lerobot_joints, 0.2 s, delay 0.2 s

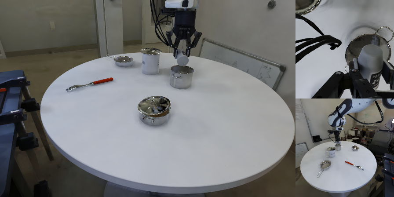R joints 18 60 -25 -64 18 117 108, 761 10 122, -3 -8 -100, 92 -39 0, 39. Camera 314 -594 361, 39 77 -51, 90 -43 3
{"j1.pos": 17.6, "j2.pos": 59.7, "j3.pos": -25.2, "j4.pos": -63.5, "j5.pos": 17.6, "j6.pos": 117.4, "j7.pos": 108.0, "grip.pos": 45}

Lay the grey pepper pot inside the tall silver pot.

{"j1.pos": 16.4, "j2.pos": 66.0, "j3.pos": -26.2, "j4.pos": -54.6, "j5.pos": 15.8, "j6.pos": 112.6, "j7.pos": 110.4, "grip.pos": 0}
